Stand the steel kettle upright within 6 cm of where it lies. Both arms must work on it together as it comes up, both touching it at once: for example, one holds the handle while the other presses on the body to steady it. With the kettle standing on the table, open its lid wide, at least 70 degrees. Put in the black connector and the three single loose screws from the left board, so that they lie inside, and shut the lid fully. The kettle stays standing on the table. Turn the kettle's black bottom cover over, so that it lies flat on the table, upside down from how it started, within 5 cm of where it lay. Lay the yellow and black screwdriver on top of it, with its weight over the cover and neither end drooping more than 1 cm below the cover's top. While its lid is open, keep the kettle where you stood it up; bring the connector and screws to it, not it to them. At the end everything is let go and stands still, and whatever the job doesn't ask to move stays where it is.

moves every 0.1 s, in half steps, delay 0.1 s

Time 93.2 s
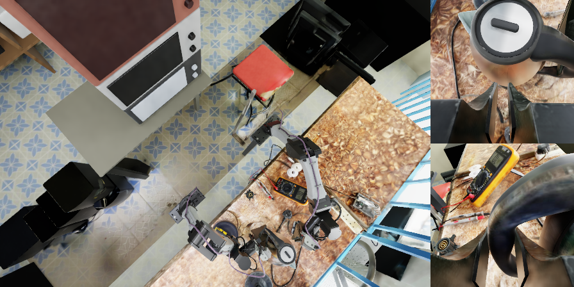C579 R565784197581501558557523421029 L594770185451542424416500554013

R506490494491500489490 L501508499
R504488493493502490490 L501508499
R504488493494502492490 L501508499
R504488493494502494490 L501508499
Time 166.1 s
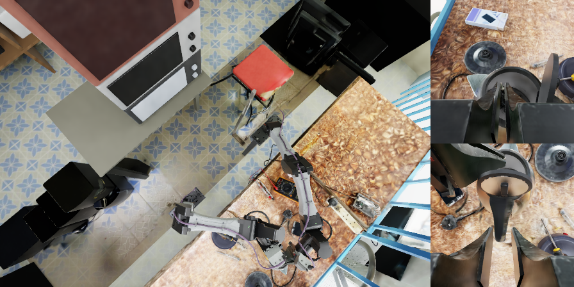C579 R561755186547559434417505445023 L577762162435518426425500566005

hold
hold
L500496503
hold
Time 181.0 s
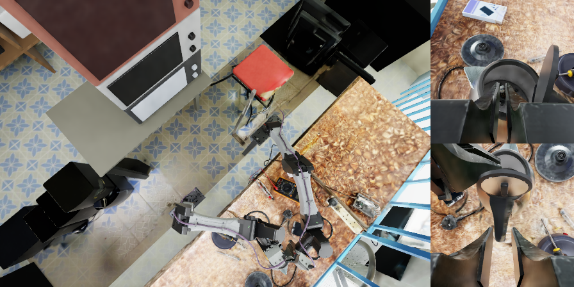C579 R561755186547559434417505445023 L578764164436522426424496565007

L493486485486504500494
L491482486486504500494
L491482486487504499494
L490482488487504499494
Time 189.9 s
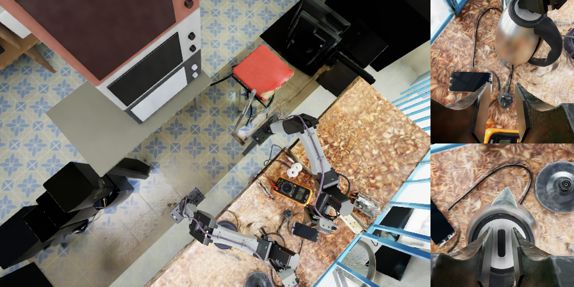C579 R576766162544558431414506450023 L603748206472542414405499531032

R500508503
R500508503
R500508503
R499508501
R499508501
R499508501
R499508501
R499508501
R499508501
R499508501
R499508501
R499508501
R497508503
R497506503
R497506503
R497506503
R497482503
R496456504
R483428509
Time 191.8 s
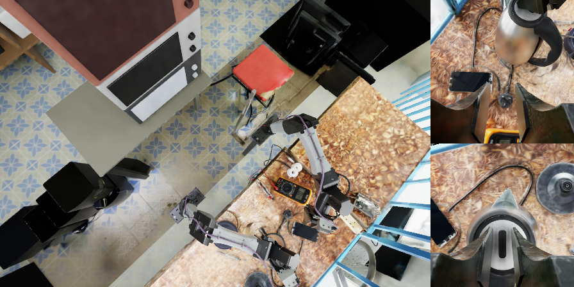C579 R576766162544558432414506450023 L603748206472542414405499531032

R471400513
R443378520497502494500
R421364525496502490500
R430376522495502487500
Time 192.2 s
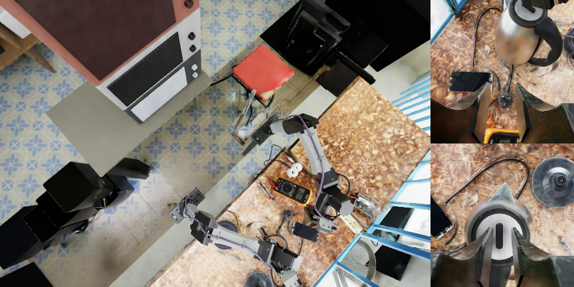C579 R573763164540563434414501449023 L603748206472542414405499531032

R431372520493502485500
R434386517493502485500
R447410513493502487500
R459422508493502487500
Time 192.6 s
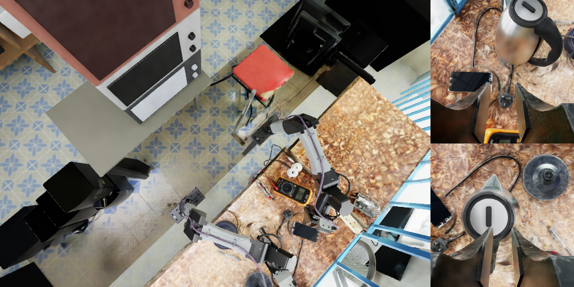C579 R567754166541563434414502449023 L603748206472542414405499531032

R470430505493502487500
R476434502494502486500
R476434502494504486500
R479434502494504486500
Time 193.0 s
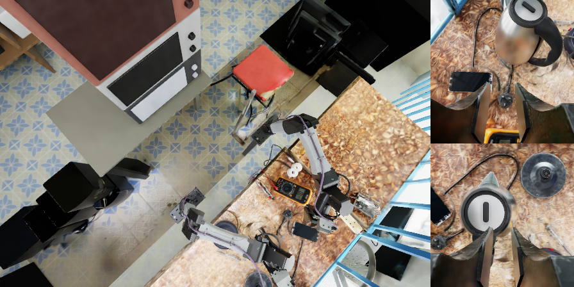C579 R564753167541563434414502449023 L603748206472542414405499531032

R480436501493502487500
R484444499493502487500
R491458497494502489500
R497476494497502494500
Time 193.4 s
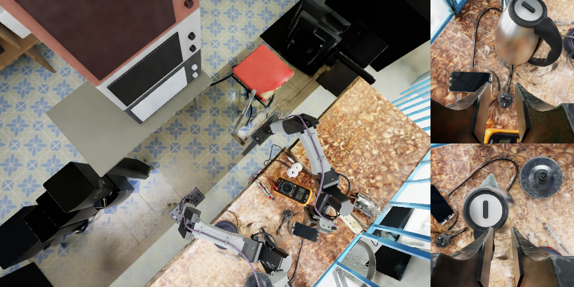C579 R562746168543560433414505449023 L603748206472542414405499531032

R504492493
R506498494
R506504497
R506508497
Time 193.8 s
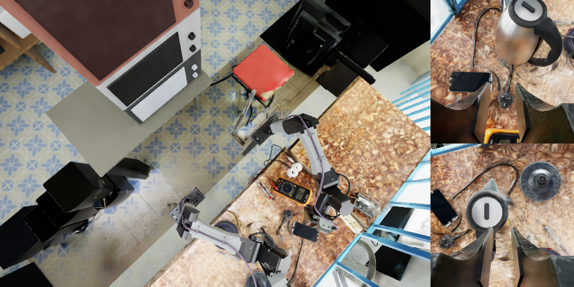C579 R561743167545559432414507449023 L603748206472542414405499531032

R504508498
R504508498
R504510498
R504512498
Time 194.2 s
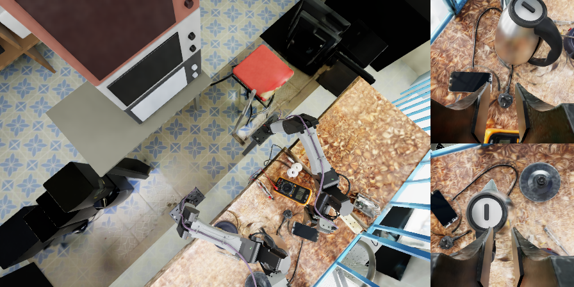C579 R561743167545558432414507449023 L603748206472542414405499531032

R503510500
R503506500
hold
hold
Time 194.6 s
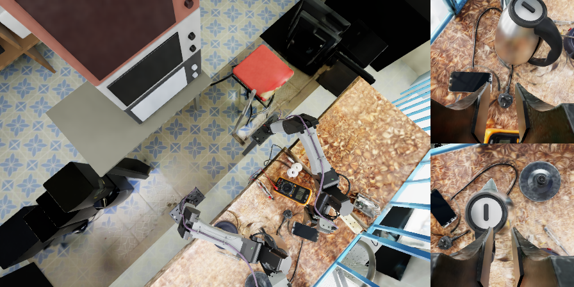C579 R562744167544559432414506449023 L603748206472542414405499531032

R500498506491476492500
R499496513484454482500
R483506517482440478500
R479488519479434469500
R488482522476430464505
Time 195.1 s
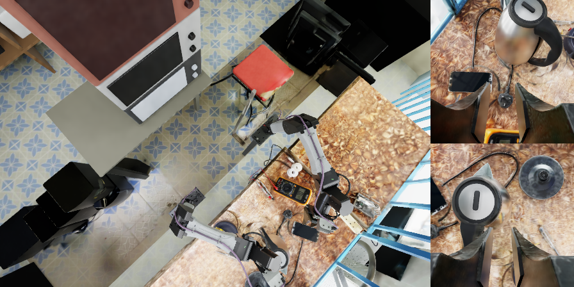C579 R557753168549560437420502439023 L603748206472542414405499531032

R495496526476428464505
R504514528475426465505
R508522530474426467500
R513524529472426465500
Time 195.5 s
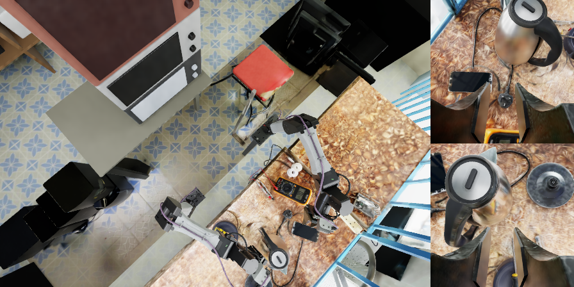C579 R549761168571552452442505419029 L603748206472542414405499531032

R516520529471426464500
R519522526471430464500
R520528522471432464500
R525544518474444470500
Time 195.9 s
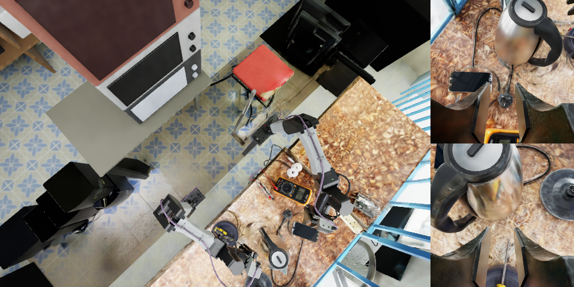C579 R546774168585543470465504406030 L603748206472542414405499531032

R526564513481456476500
R527562515485470481500
R527550512488480483500
R529532511488486483500
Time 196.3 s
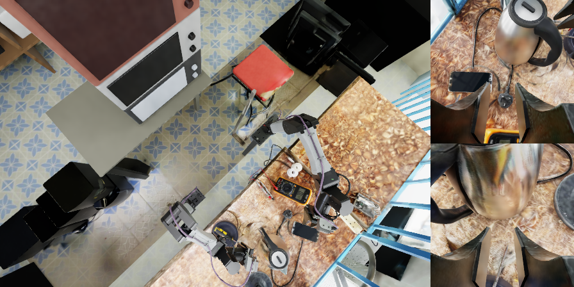C579 R548789168590540482479503402030 L603748206472542414405499531032

R529526513490486485500
R524520515491488486500
R523520519494488489500
R523520525496488490500
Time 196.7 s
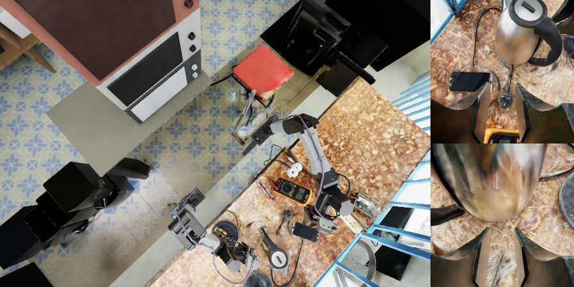C579 R550797166591538482480502402030 L603748206472542414405499531032

R520522525498488493500
R522516523498490493500
R525506521497490492500
R527492518496492490500
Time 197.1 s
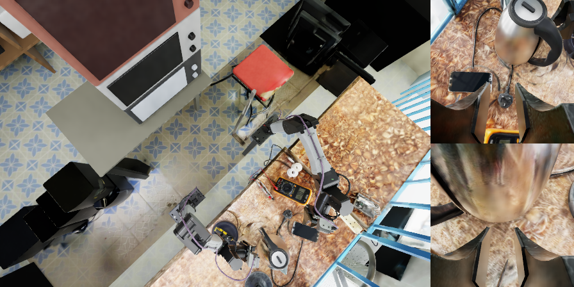C579 R552802167591539484482502402030 L603748206472542414405499531032

R530484512496492490500
R531478508496494490500
R533476506496494490500
R531480508496494490500
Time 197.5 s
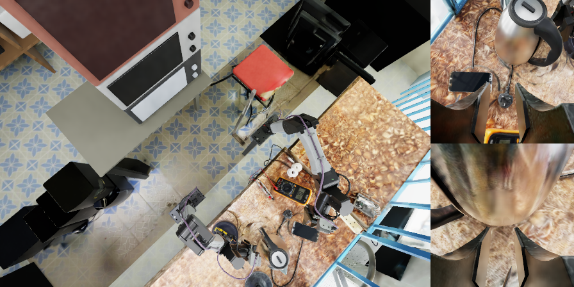C579 R554804168591540485483502402030 L603748206472542414405499531032

R529484511498494490500
R527484509498494490500
R528480508498494490500
R528476508497494489500
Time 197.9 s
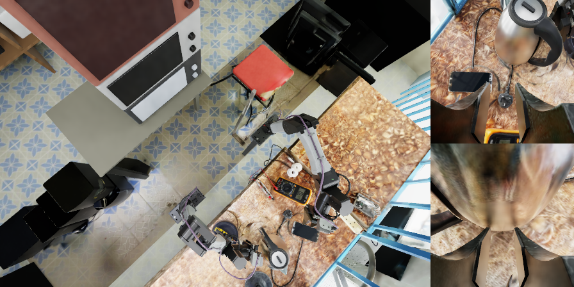C579 R557804168591540485483502401030 L603748206472542414405499531032

R529478511497494489500
R527476509497494489500
R526474508497494489500
R523472508497494489500
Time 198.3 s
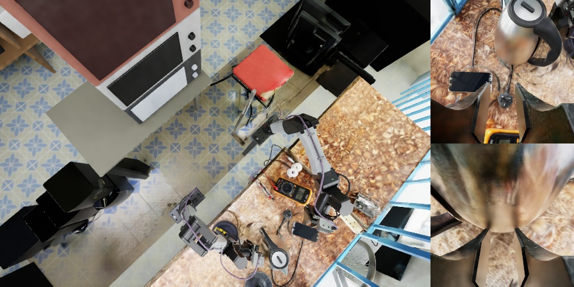C579 R557804168590540485483502401030 L603748206472542414405499531032

R523472508497494489500
R523472508497494489500
R523472508497494489500
R521472507496494490500
R520474505496494490500
R517478505496494490500
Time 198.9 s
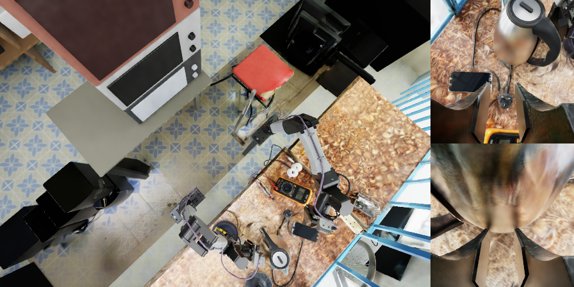C579 R558804168591540485483503402030 L603748206472542414405499531032

R511482505497496492500
R509486505496496493500
R506488506497496494500
R503492506
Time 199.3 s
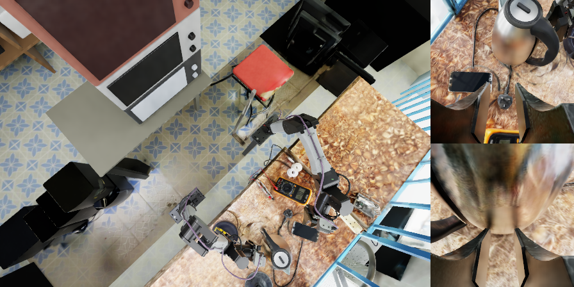C579 R560802168592537485483502401030 L603748206472542414405499531032

R500496506
R499500504
R497502506
R497502506
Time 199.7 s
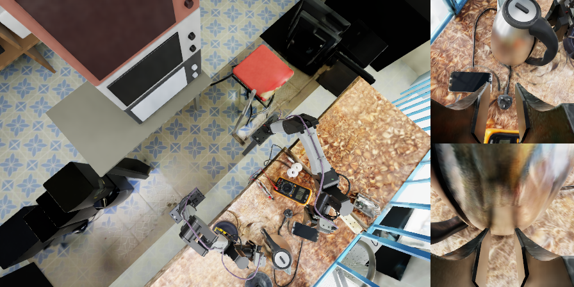C579 R561801168592535485484501401030 L603748206472542414405499531032

R497504506
R496504504
R496504504
R496504504
R496504504
R496504504
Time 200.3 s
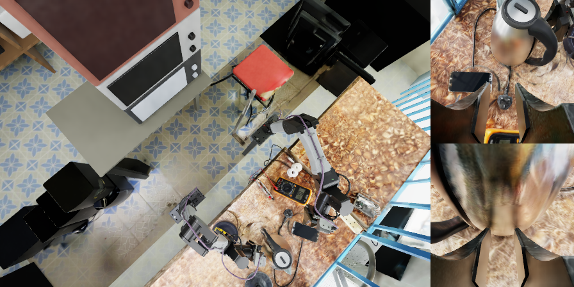C579 R561801168593535486485501401030 L603748206472542414405499531032

R496506504
R497506503
R476498505
R458492507
R442466506503506511500
R435444493502514521500
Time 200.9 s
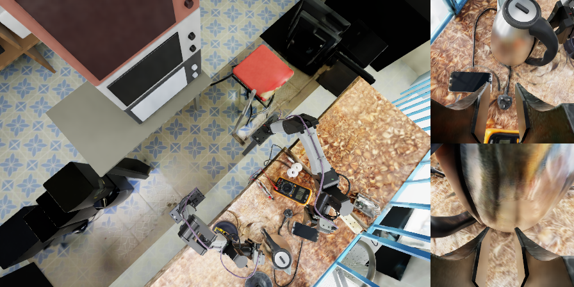C579 R559799171593534490488502401030 L603748206472542414405499531032

R430432486505522535500
R423444482511528546500
R422454478516534556500
R412468482519538565500
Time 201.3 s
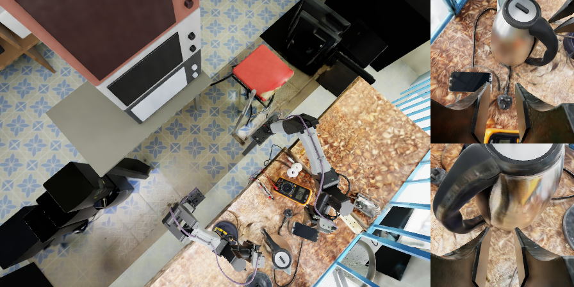C579 R556782173593534489488499401030 L603748206472542414405499531032

R408484487519536565500
R405492493517534563500
R418516496514526552500
R431530498512522542500
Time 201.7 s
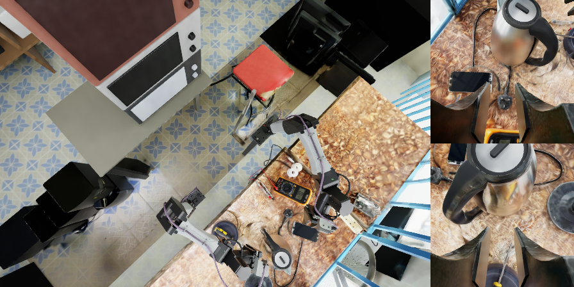C579 R550769171583552480476501403030 L603748206472542414405499531032

R442536494508518532500
R453528491503516525500
R462518488501514520500
R466514487499514518500
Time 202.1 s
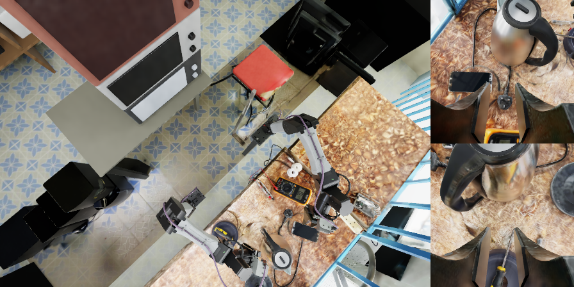C579 R546771172578560480474503404030 L603748206472542414405499531032

R470510488499512516500
R476504491499508513500
R481502493499506507500
R489502495
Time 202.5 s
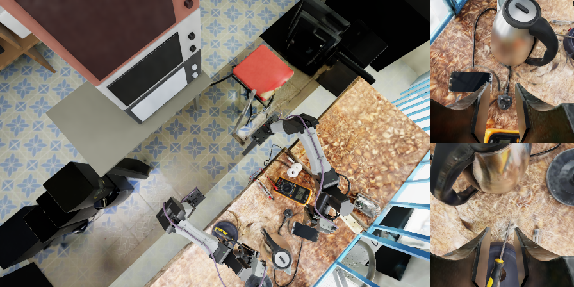C579 R543772171573564477470501405030 L603748206472542414405499531032

R494502497
hold
hold
hold
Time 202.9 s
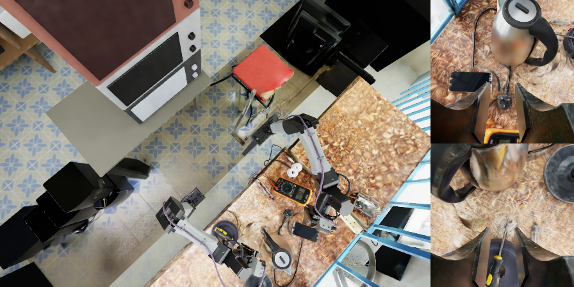C579 R542772171572565476468500405030 L603748206472542414405499531032

hold
hold
hold
hold
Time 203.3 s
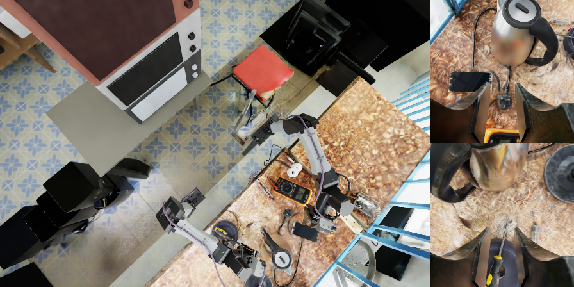C579 R542772171572565476468500405030 L603748206472542414405499531032

hold
hold
hold
hold
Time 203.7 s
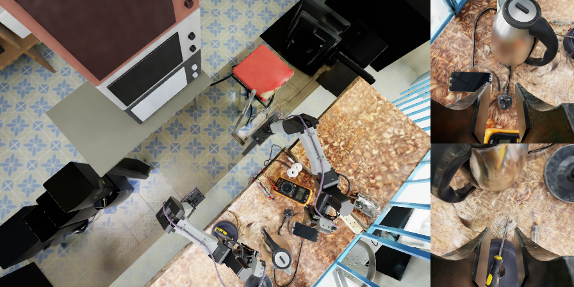C579 R542772171572565476468500405030 L603748206472542414405499531032

hold
hold
hold
hold
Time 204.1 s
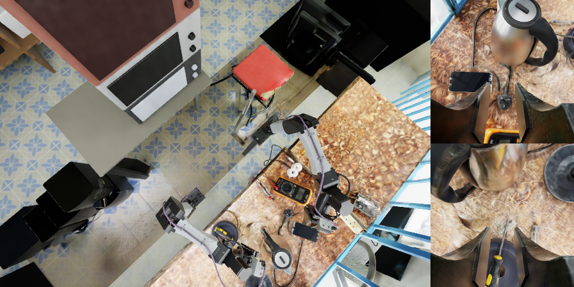C579 R542772171572565476468500405030 L603748206472542414405499531032

done
